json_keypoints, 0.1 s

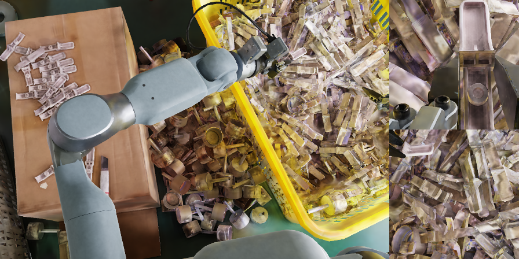R 421 -448 192, 75 32 -57, 40 -92 2, 101. L 559 -286 74, 25 -77 -58, -95 -31 0, 21. Camera 108 60 1105, 27 -5 -96, -18 -98 0
{"right": {"points": [330.1, -485.4, 261.2, 396.5, -391.8, 191.1, 444.9, -503.2, 193.4]}, "left": {"points": [528.7, -192.7, 143.5, 539.1, -291.9, 73.7, 578.1, -279.3, 73.6]}}

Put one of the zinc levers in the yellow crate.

{"left": {"points": [545.6, -201.2, 120.5, 566.0, -297.4, 51.1, 585.1, -291.3, 51.1]}}
